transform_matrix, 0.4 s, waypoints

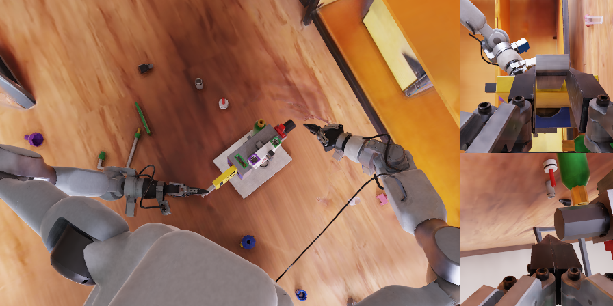R 540 -48 241, 13 86 -49, -97 21 11, 0. L 209 133 221, 41 -91 -1, 1 1 -100, 22. Camera 122 3 1427, 19 10 -98, 46 -89 0
right matrix: -0.197 -0.971 0.134 0.540 -0.458 0.212 0.863 -0.048 -0.867 0.108 -0.486 0.241; gripper: 0.000
left matrix: -0.913 0.012 0.408 0.209 -0.408 0.013 -0.913 0.133 -0.016 -1.000 -0.006 0.221; gripper: 0.022

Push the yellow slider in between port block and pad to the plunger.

right matrix: -0.197 -0.971 0.135 0.540 -0.458 0.212 0.863 -0.048 -0.867 0.108 -0.487 0.241
left matrix: -0.913 0.016 0.408 0.266 -0.407 0.015 -0.913 0.109 -0.021 -1.000 -0.007 0.222; gripper: 0.000
